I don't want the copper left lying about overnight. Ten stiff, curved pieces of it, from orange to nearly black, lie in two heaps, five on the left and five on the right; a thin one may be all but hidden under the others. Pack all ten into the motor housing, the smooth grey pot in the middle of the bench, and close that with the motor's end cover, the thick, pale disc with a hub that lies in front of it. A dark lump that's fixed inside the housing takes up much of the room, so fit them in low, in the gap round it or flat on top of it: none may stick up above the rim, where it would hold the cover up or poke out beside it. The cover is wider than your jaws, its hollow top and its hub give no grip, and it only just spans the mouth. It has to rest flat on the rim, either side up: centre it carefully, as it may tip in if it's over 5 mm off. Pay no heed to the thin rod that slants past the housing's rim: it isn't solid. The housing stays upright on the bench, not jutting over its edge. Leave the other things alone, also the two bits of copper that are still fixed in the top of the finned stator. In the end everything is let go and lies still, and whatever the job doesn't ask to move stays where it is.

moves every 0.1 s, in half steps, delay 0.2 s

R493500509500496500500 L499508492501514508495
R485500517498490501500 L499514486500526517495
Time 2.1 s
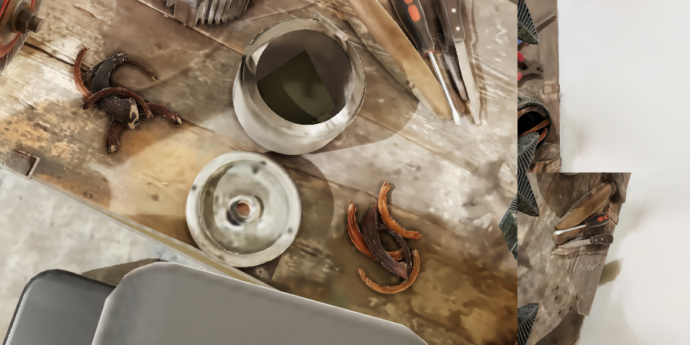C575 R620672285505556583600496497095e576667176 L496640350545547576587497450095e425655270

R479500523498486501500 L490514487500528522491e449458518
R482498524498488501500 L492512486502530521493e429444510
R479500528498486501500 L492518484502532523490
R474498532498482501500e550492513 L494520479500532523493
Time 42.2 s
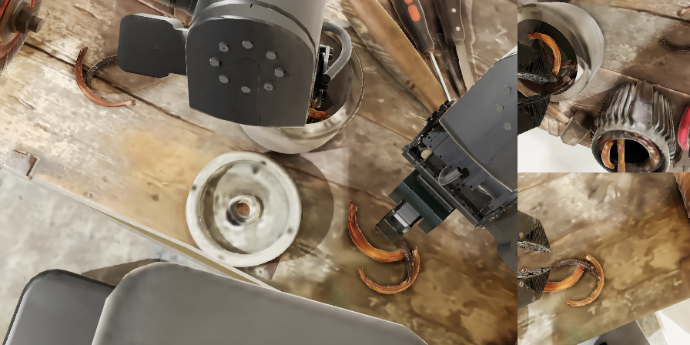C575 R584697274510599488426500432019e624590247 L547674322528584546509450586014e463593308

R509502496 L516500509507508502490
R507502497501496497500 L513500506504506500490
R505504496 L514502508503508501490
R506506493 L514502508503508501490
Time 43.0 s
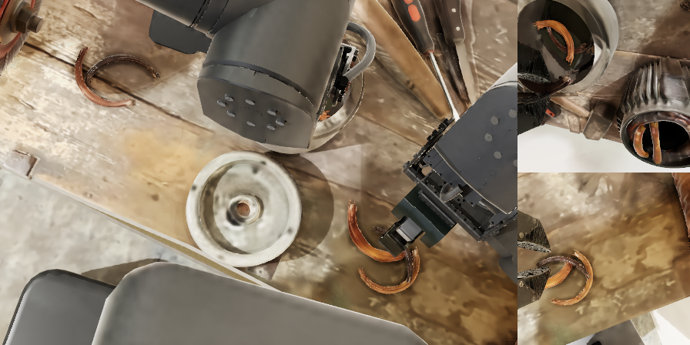C575 R586700271511599487428499431019e624588247 L555674325534582547519446582014e467589307

R505502496499498498500 L508500505503504501490
R504502499 L503502503
hold
hold
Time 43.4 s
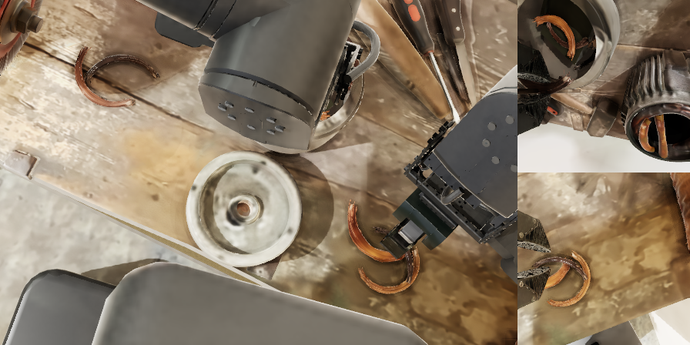C575 R587701270511599487428499430019e623587247 L556674326535581547521445581014e467588307

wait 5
R498504501500490500500 L499522503
R497510503500480500500 L497542503499502498490
R493516503500476500500 L493556498
R492520501500476500500 L492554497
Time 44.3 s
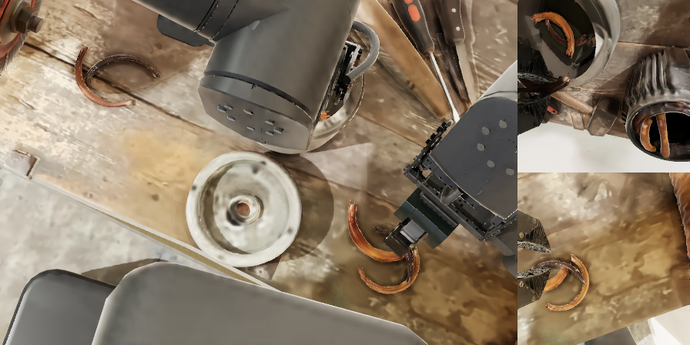C575 R587702271514598489435500424019e623588248 L557679327536581547521444580014e467591307

R494522496499486503500e491498510 L495540498
R497524493e492496507 L497530497
R505516496 L499518498
R502510499 L499512498
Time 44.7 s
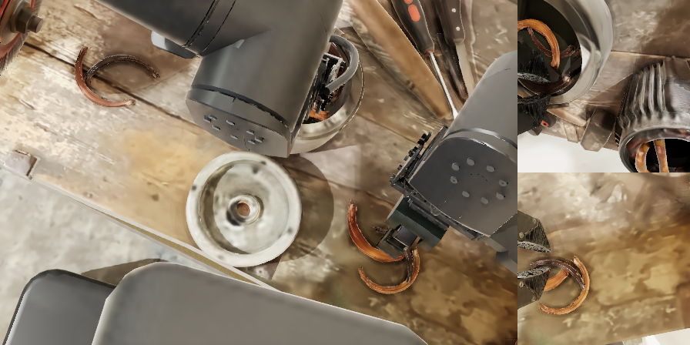C575 R587706271514599490442499419019e622589249 L556686327536581546521445580014e467594308

R500506500500500500480 L499506498500498500514
R497502499500500500480 L499506496500498500511
R497500499500500500487 L498506494500500500509
R497500499500500500495 L500504494e496516501
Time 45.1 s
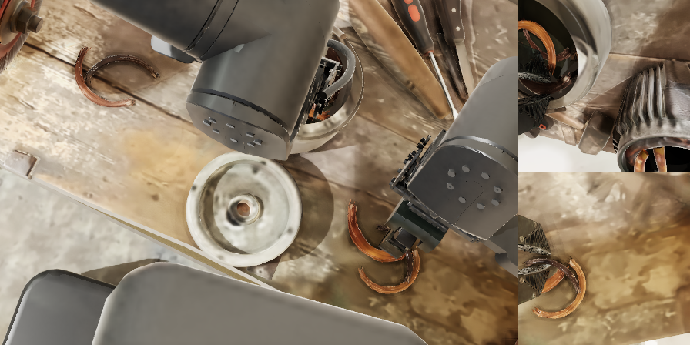C575 R587707271514598490442500419005e621589250 L556687326535581547521445581022e467596308

R495474504500504500495 L496478491499498503500e500500500
R494448507503508501495 L496450489495494504500
R489436526506516500495e490444497 L473450496491488505500
R483438532504524500495e482442505 L446468499488480509500
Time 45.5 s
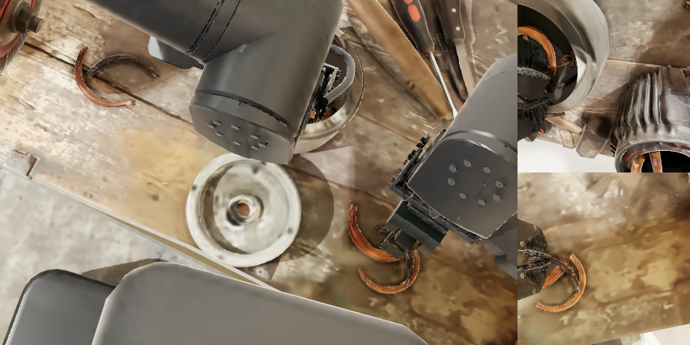C575 R586703271513598489440499420005e621586250 L554684324532583546521447582023e467596308

R491456533506516498495 L454486503492484507500
R490464534506516500495 L457490504491486505500e485470499
R480464531504524500495 L437498499487482510500e476464499
R482464537506524500495 L436498506491482510500
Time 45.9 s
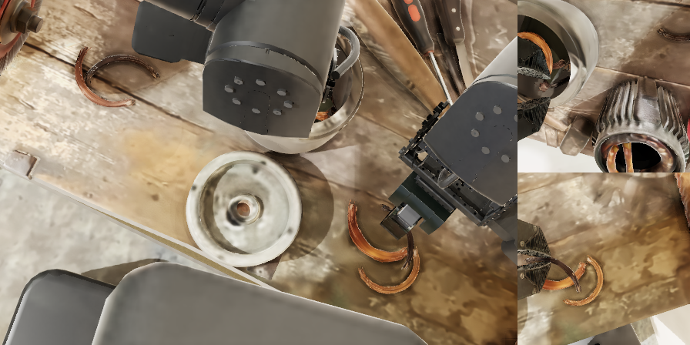C575 R583694275511599489429500430005e618578250 L545681323523588541514455588023e465591308

R484466536506522498495 L436498506491482510500
R480464538504526499495 L427502500487480511500
R481468535504522500495 L437500503489482511500
R482470541506524500495 L437508503487482510500e481472496
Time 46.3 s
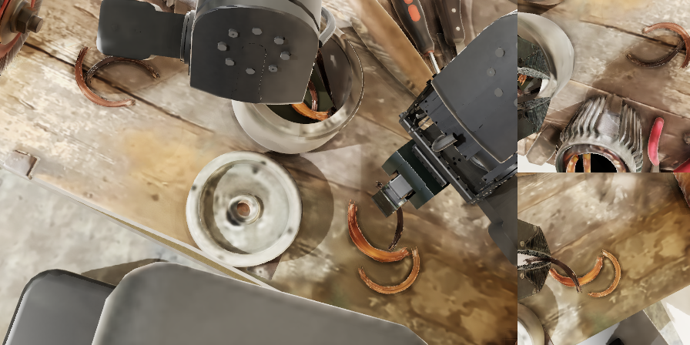C575 R578687281508599489417501444005e615573252 L531681322510593536505464593023e461586308

R476472544506530500495 L431516503485480510500e479474495
R483478539506520498495 L443510509491484510500
R482486541503522497495 L451520506486482508500
R472488554504532499495 L444534505479476508500
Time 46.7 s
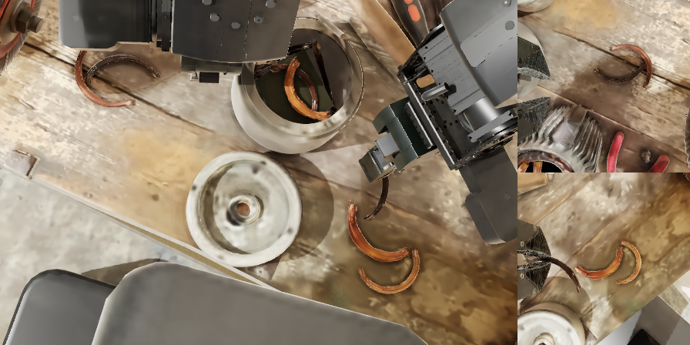C575 R573682289507599491409502459005e610569254 L519683323500596528496472596023e457584307

R484492541506520498495 L457528506487482505500
R484496541505518496495 L461532504485484506500e498500501
R474500549504528499495 L454538503481480507500e503502501
R480500542504520499495 L459530511490484508500
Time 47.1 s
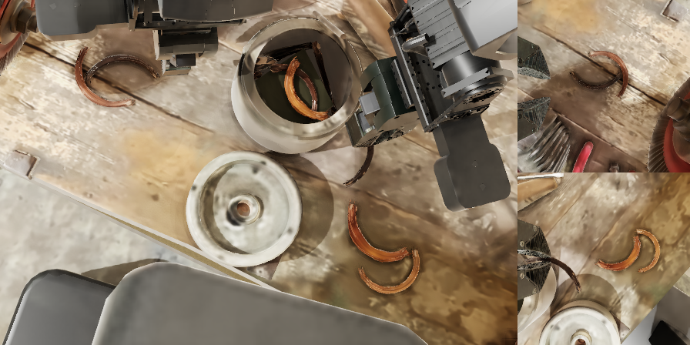C575 R568680297506600492403504476005e605568257 L511689323494599515484484598023e455585307

R486504531501516497495 L468526506490486506500
R483502532502520499495 L467528502485486506500
R483502532502518499495 L465528505487486505500
R486502525502514499495 L473524502491488504500e506498500
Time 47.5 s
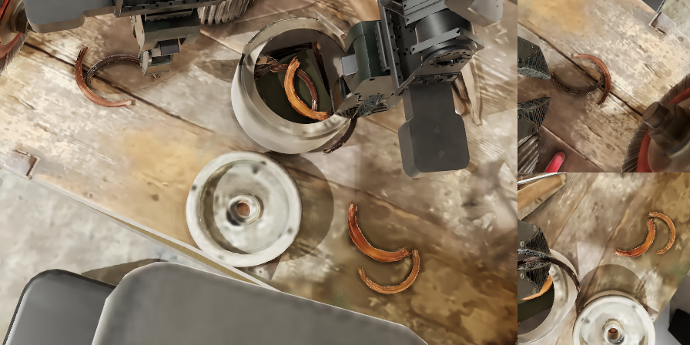C575 R564680305505600494400505492005e600568261 L504695325488599505474492596023e455586308

R491504516501508497495e505520507 L483516500494494502500e508488499
R494502513501506497495e510522505 L484508504497496503500
R487502511501508502495 L486508503497494503500
R492500512501508502495 L486510501497494503500
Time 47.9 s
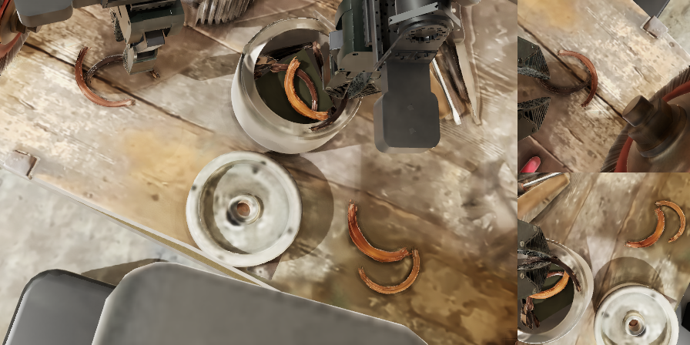C575 R562680309506600495400506499005e598570262 L500698325486599499469496595023e456587308

R494500511501508502495 L488510496494496502500
R493502509500506500495 L490510497494496502500e508492499
R495502508500504500495e506518504 L491510499e510490498
R495502508500504500495e508520503 L490506502498496501500
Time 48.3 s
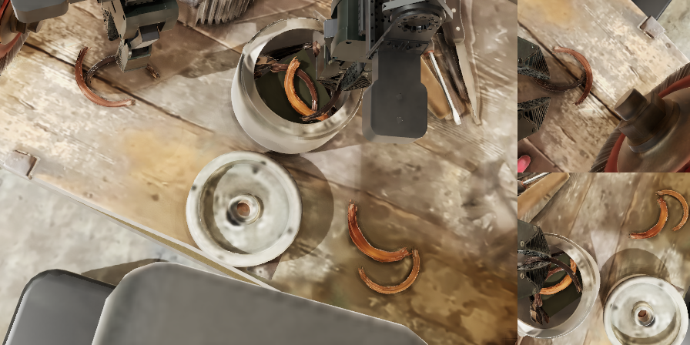C575 R561680312505600495400505504005e599572263 L498700325485599496465499594023e457587308

R492502507501506502495 L491504499496496501500
R495500504 L494504500
L496504500
L497502497
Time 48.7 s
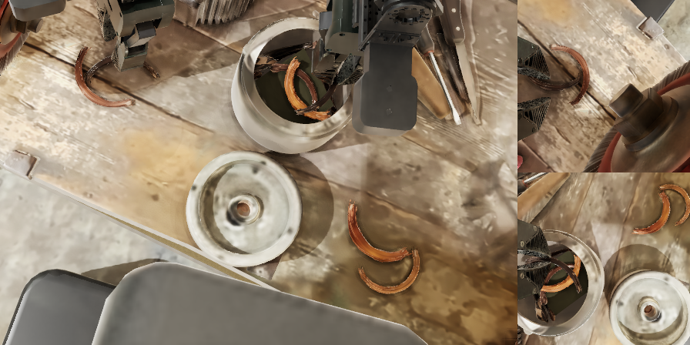C575 R560681313505600495400505507005e599574264 L497701326484599495464499593023e458586308

L499502496
L499502496
L499502496
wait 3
R499520498 L496514500
R496538495500502500495 L493528498
R495548493 L492532497
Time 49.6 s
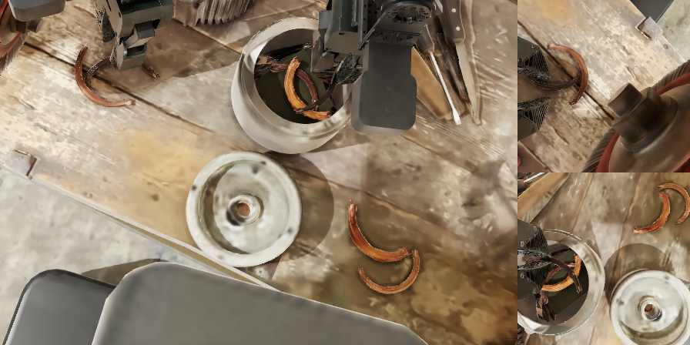C575 R560682314505600496400505507005e599575264 L497702326484599494464499593023e458587308

R497546493 L493526498
R499536496e505534507 L496518501
R499526498e508532503 L496512501
R498516501 L497506503498500501476
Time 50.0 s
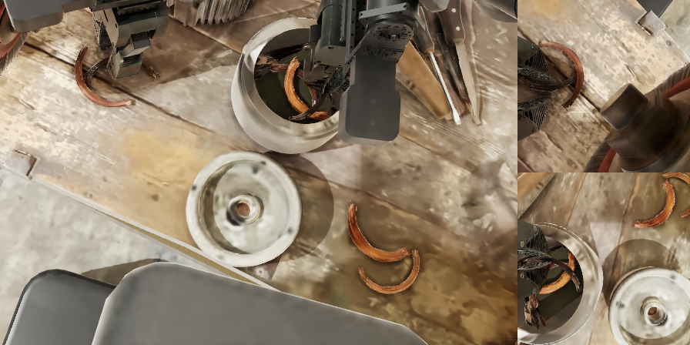C575 R560690313506600495400506508005e599579265 L496707325484599494464500593023e458590308

R500510500 L497502503500500500476
R498504501500500500514 L496500506503500501484
R496502501500500500511 L495500504500500500493
R494502502500500500508e504514500 L501476502500498500493
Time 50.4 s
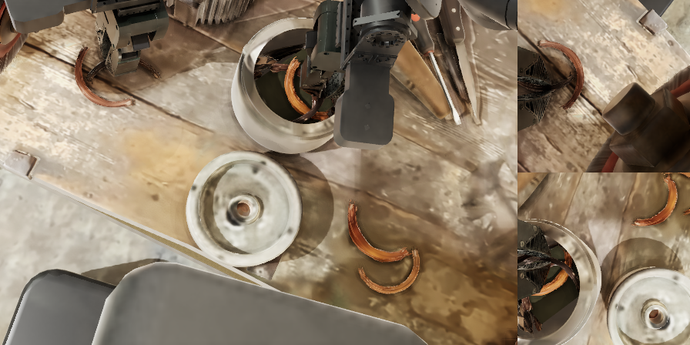C575 R559692312505600495400505508009e600583265 L496707325484599493464501593008e458590308

R492500501e504518500 L504452505502496499493
R492472501500498500500 L529430504504488494493
R496442501500496500500 L551422499505482490493e505442490
R501438487501488502500 L559428498505480490493e509446490
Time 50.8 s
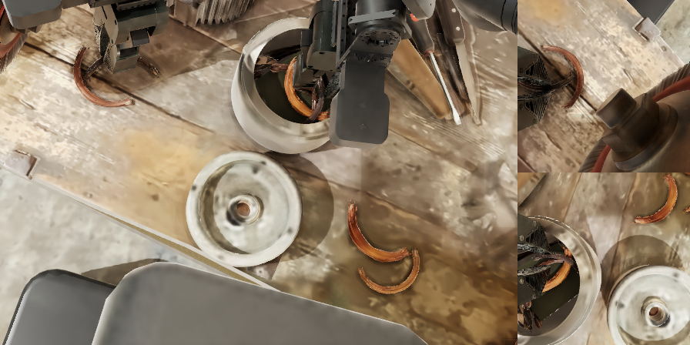C575 R558691312506600494400506508014e601583265 L497700324485599493460501592008e458586308

R512454470498484501500 L553440503507482491493
R513468463498484501500 L546454502505484492493
R517480455498482501509 L546460497503486492493
R519492439496476501509 L550464496503486492493
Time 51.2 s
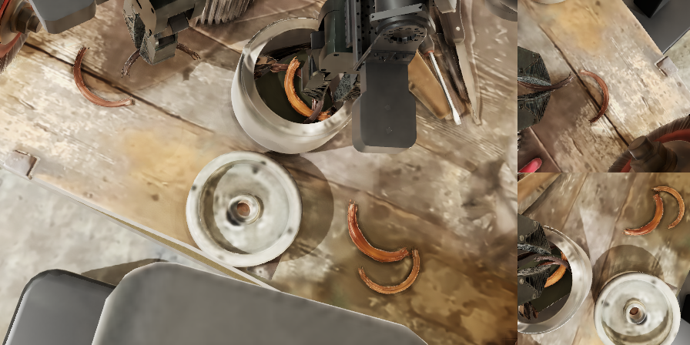C575 R560681306505600493400505496015e605578261 L509687322494600493447502585008e459577306

R523498431496474501507 L554466496506484493493
R515498456498484501500 L533478498505490496493
R513504456497484503506 L538484494504490494493
R519510443496478501506 L554484490503484492493
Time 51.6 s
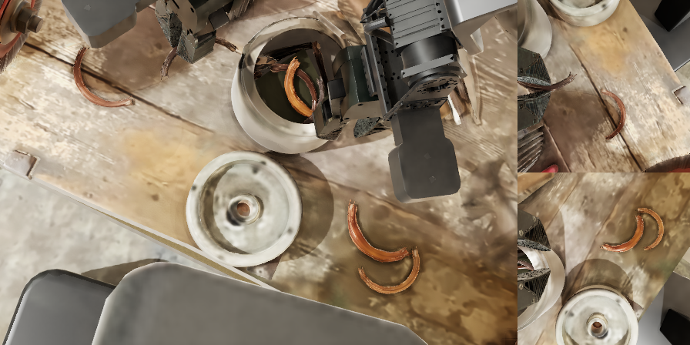C575 R563681295506599491402504483023e610577257 L517682321498600495440503580008e461573304

R520514434494476502500 L562482489504484494493
R518526442494474502500 L564490488504484494493e515506501
R520538447494472500500 L570496486506484493493e514516503
R515538451494476500500 L567500478503486492493
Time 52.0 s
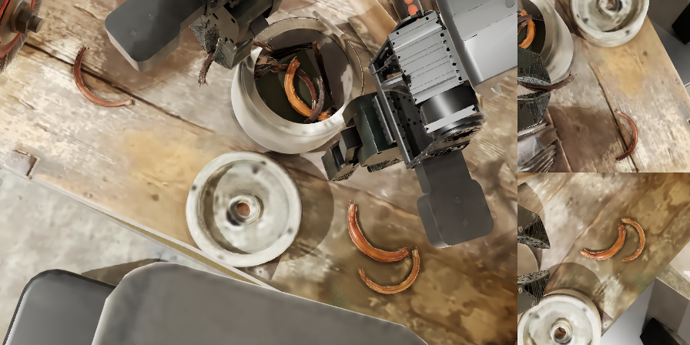C575 R568685283507599490407503463028e615579254 L530680319503600499429503571008e464572304

R513540456494478500500 L560500479503490492493
R513540463494478502500 L552500484502490495493
R510536466496482501500 L545498485502490495493
R508528471496486501500 L539498489502492495493e503524507
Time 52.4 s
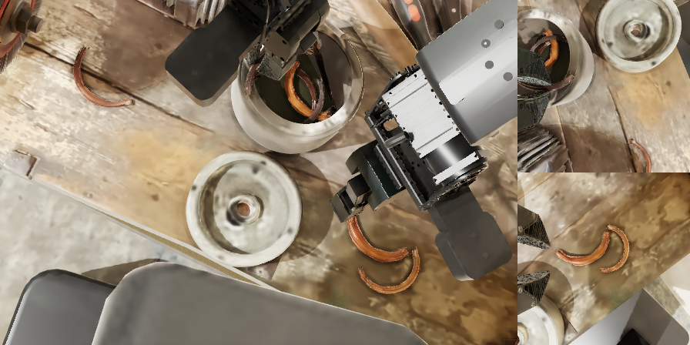C575 R571692276509599488413502450028e617583253 L540680316507600501424504565008e467574304

R503518480496490501500 L527498492e495528510
R502516484497492499500 L524500491499496496493
R503516486497492499500 L520498497
R505514485498492501500 L519496495501498497493
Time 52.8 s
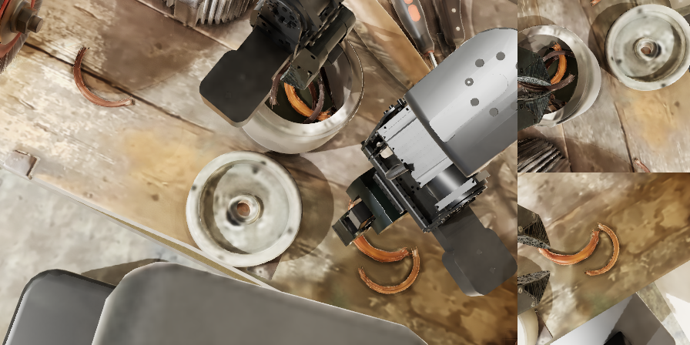C575 R572696273510599487417501444028e619587252 L545680315509600503421505562008e468577305

R504512488498494501500 L516496496501498497493e496518506
R502510489498494501500 L513498495501498497493e492522507
R501508491 L514500492
R501508491498496501500 L513498495499498498493
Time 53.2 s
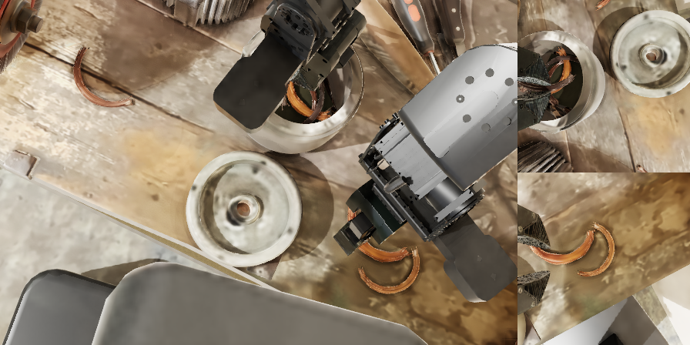C575 R574699270511599487420501440028e619589252 L548680314509599504420505560008e469579305

R503508492498494501500 L514496497
R502506493 L512496498501498497493
R498504494 L508496499e493514505
R499502498 L504496499e493514505
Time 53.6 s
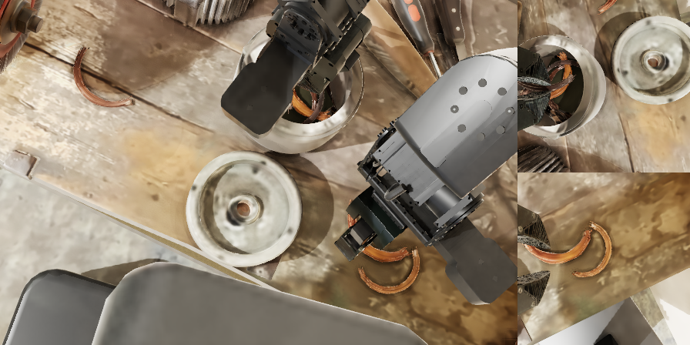C575 R574700269511598486422500437028e619590252 L550681314510599504420505559008e469581306

L505498496
L504496499
L503496501
L503496501
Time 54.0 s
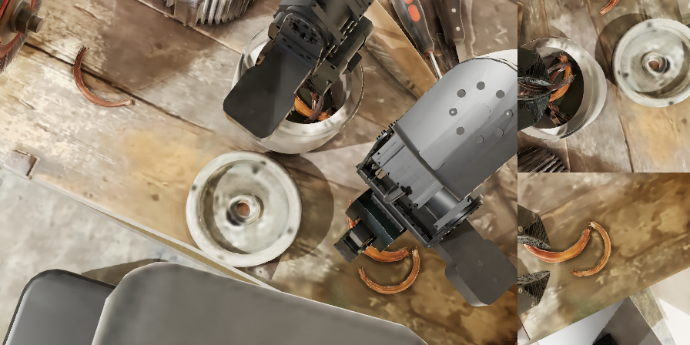C575 R574701269511598486422500437028e619590252 L550681313510599504420506559008e468582306

hold
hold
hold
hold
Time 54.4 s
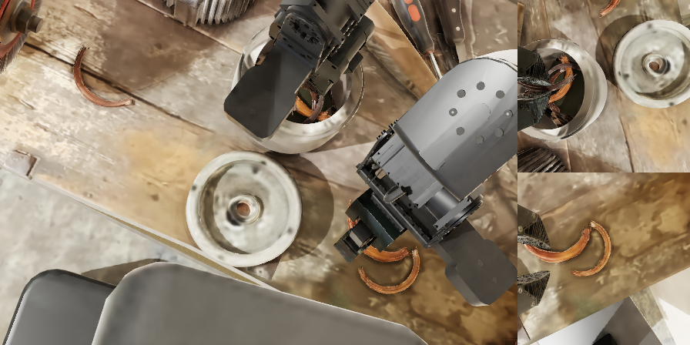C575 R574701269511599487422500437028e619591252 L550680314511599505420506559008e469583306

R504514499 L500520500
R506528500 L503540501
R505530496 L500548496
R502526493 L498544494
R502518495 L497530497e496534506
R500512496 L497520497e493532505
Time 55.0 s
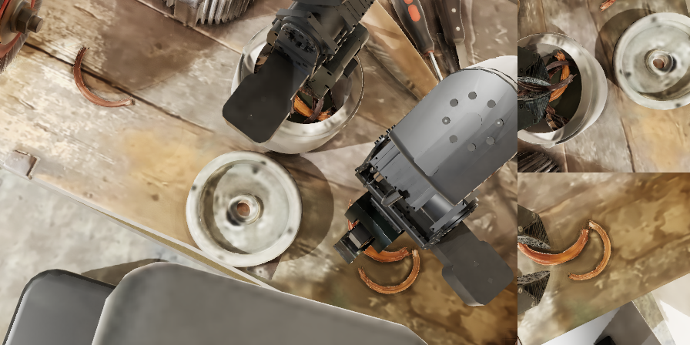C575 R575705269511599487422500437028e619593252 L551687314511599505420506559008e469586307

R501506497500500500471 L503510492497498499514
R500504500500500500471 L504504494498498501511
R500502500500500500480 L504502494498500501508
R499500498500500500489 L506502493
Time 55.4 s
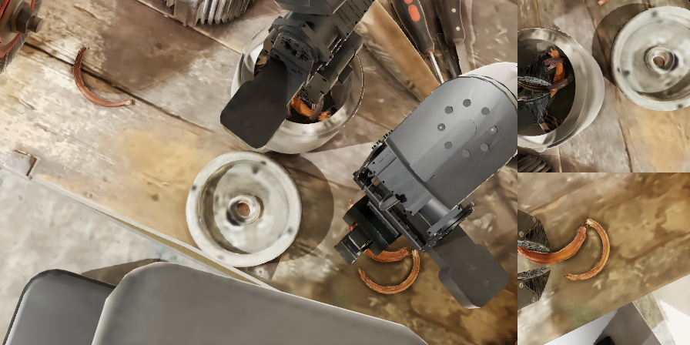C575 R575707268511599487422500437011e619594252 L550689314510599505419506559015e469590307

R498482501500500500489 L503474497500496500500e490502502
R497466503500502500489 L501448497500490500500e481492501
R498452516503504501490 L487450499499480498500
R494446524505504502490 L464468501502474499500
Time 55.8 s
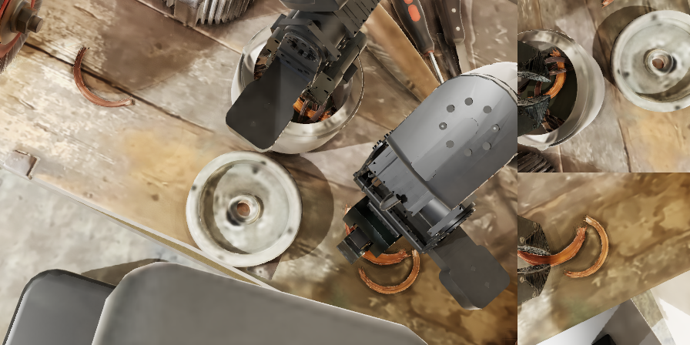C575 R574703268510598485422499438011e620591252 L550683313510599505416505554017e465589307

R491440531508506503490 L442486501503468501500
R488436535508508505490 L433496498503464501500
R484436543508510505490 L428504498501464502500
R483438545509512507490 L428506496501464502500
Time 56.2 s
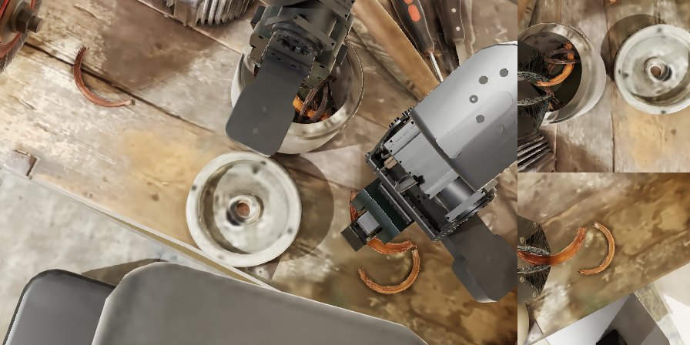C575 R572693272506599488419498441011e620586250 L541680314508599510406505535017e455587308

R481444550511512506490 L428506498501462502506
R477448552510512505490 L428506496501462502506
R471456558510512505490 L429512495501462502505
R466466561508510505490 L431518494501464502500
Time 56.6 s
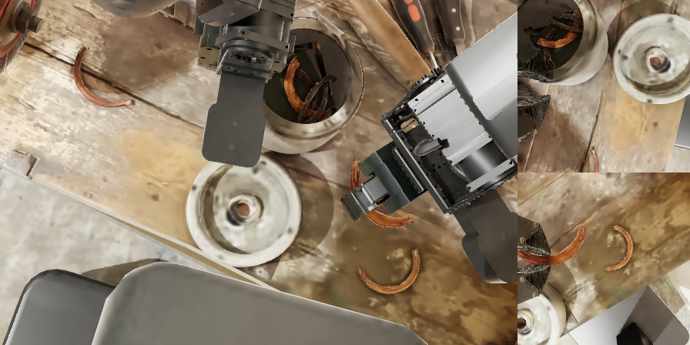C575 R568682280501600493414497449011e620580249 L527680315505599513400504507021e443588306

R461478560508510505490 L431526494501464502500
R457486562508510505490 L432534492500464504500
R457494560508510503490 L434542489498464505500
R454500559506508504490 L436544490499462503500
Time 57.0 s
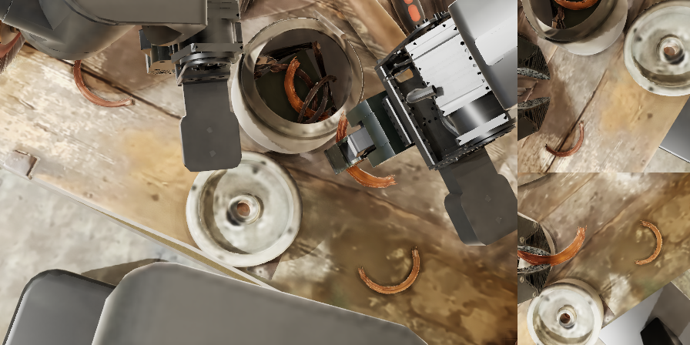C575 R561677292496600499411496455011e615577253 L514684315500599515402503480023e434590304

R455502556506508504490 L436546490499462503500
R456502552506508504490 L439544487500466504500
R471502531503504503490 L461530489499480503500
R478502521503502501490 L469526491498482501500
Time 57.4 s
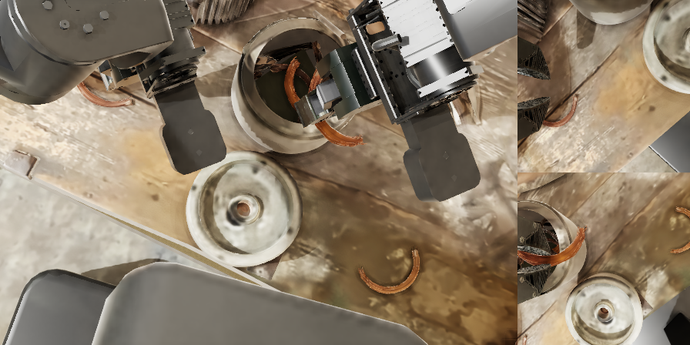C575 R552677304493600504408495461011e610578258 L501692315494599515411502454023e429595303

R483500522503504501490 L466526496501478502500
R480500521 L465526492499480503500
R486500518503502501490 L473522491498486501500
R488500513 L476518494498488501500
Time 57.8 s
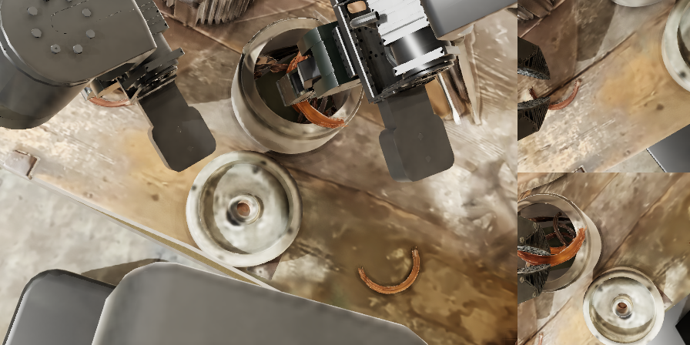C575 R549678308492600505407495463011e606579261 L495696314491599515418501443023e427598302

R489500511 L480516493499490503500
R490500508501502502490 L484514493499492503500
R492500507 L489512494498494501500
R494500507 L490512495498494501500
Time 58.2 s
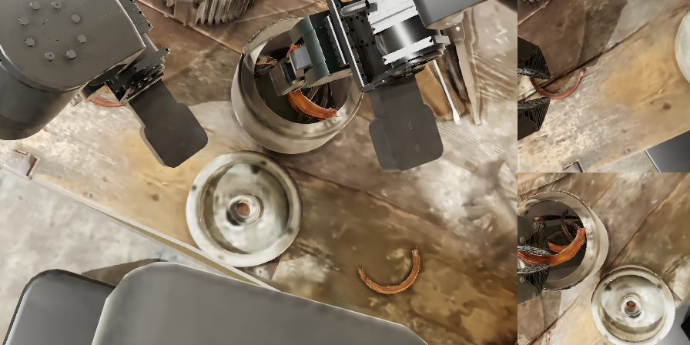C575 R547678310492599506407494464011e605579262 L491699314490598514423501436023e426600302

R494500507 L488510496
R491500505 L490508497500494500500
R493498505502500499490 L490508497500494500500
R494498502 L494508496
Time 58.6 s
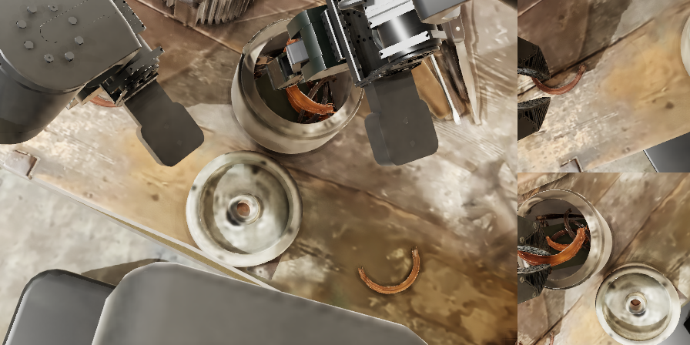C575 R546678312491599507407494465011e604579262 L489700314489598513426501433023e425601301

L499504496
L499502496
hold
hold
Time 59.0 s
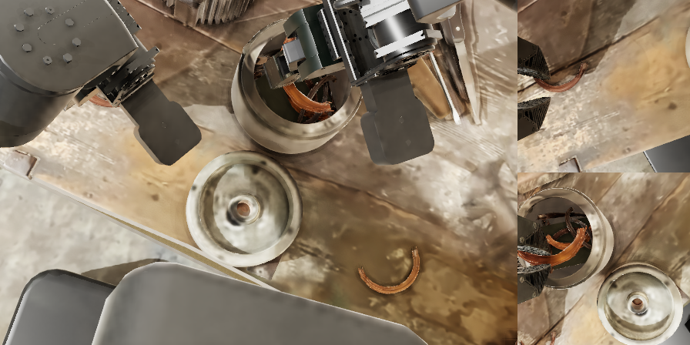C575 R545678312492599507407495465011e604580263 L489700314489599513426501433023e425602301

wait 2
R499516503 L499516498
R500534504501500502490 L500532496499500503500
R500544500 L497534497
R500542496 L497530499
R501532497 L496520501
R501524497 L498514501
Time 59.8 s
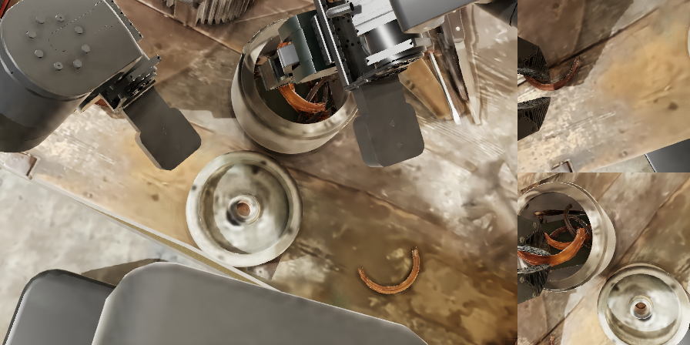C575 R545685313491599508407494464011e604583263 L489706313488598512426500432023e426604302

R501516497 L501506502500502500477
R501512497 L500502500500502500477
R502508499498502501514 L500500500500500500484
R504506499498502501511 L497502499500500500491
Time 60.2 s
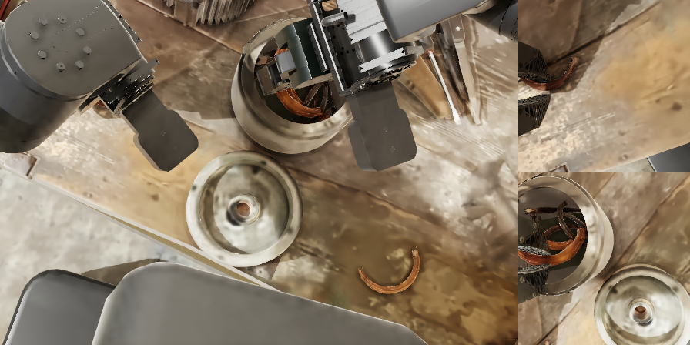C575 R545687313491599508407494465011e604585264 L489707314488598513426500433009e426605302

R506504500500500500508 L504476499500502500491
R506504500 L508450499500506500491
R509476496497496499500 L528434506502516499491
R512448493496492500500 L542432509502524499491
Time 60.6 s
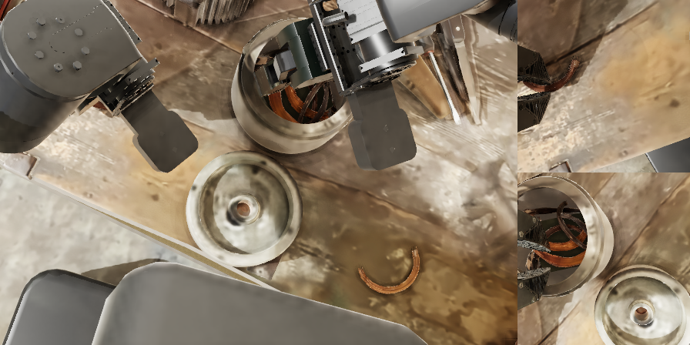C575 R546687313491599508407494465021e604584264 L489704313488599512425499434009e427602302

R526456479497484497500 L549442509502528499491
R539478457496476495500 L549450509503528497491
R538494449496476495500 L542460508504522499491
R536496450496478495500 L542464509502520499491e522470507
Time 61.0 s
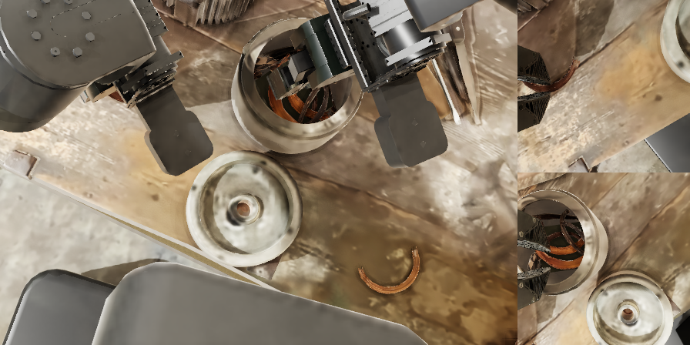C575 R551681307493600503411495454021e606581262 L497693313490599514414499449009e429595303

R538500444494476496500 L546466508502524499491
R540500444494476496500 L545464511504522499491
R540502442494476496500 L552470508502522499491
R540506437493474494500 L560476507501524497491
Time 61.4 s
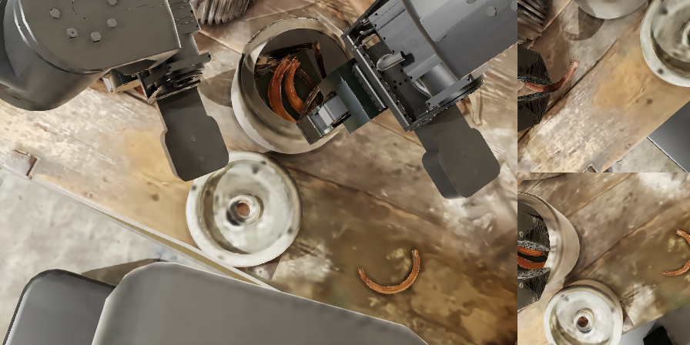C575 R558681297496600499421497439021e611580258 L505687313492598516407499463009e433591304

R535510441494476496500 L557478508501522497491
R531518441496478495500 L559484507502520499491
R531526436496478495500e520498479 L567488506502520499491
R534530433495476493500e518496480 L571490505502522499491
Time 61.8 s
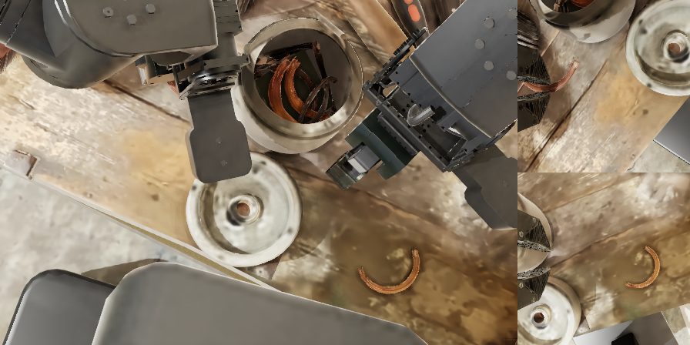C575 R565682285501600496433498426021e616581254 L516683314496599517402499478009e439588306

R523516461498486494500 L543494505500512500491
R519520460496486495500 L545496504500512500491
R525532449498480494500 L556498502500516500491
R528540433495476493500e512506487 L569498501501520497491
